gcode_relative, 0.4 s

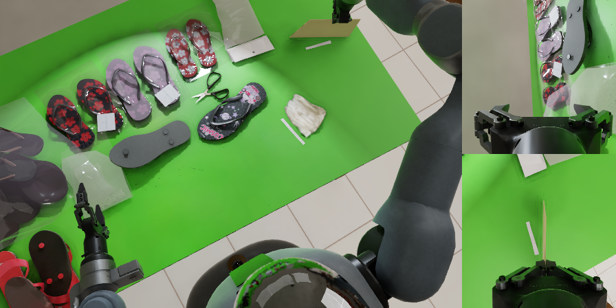R 561 -568 120, 14 -9 -99, 85 -49 17, 2. L 446 228 179, 91 -21 -36, -35 8 -93, 102. Camera 119 30 1200, 23 -13 -96, -51 -86 0

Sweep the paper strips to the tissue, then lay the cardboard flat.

T1 G91 G1 X1.2 Y-0.7 Z-3.7 A0.1 B-0.2 C0.1 S0.0
T2 G91 G1 X0.0 Y0.0 Z0.0 A0.0 B0.0 C0.0 S103.0
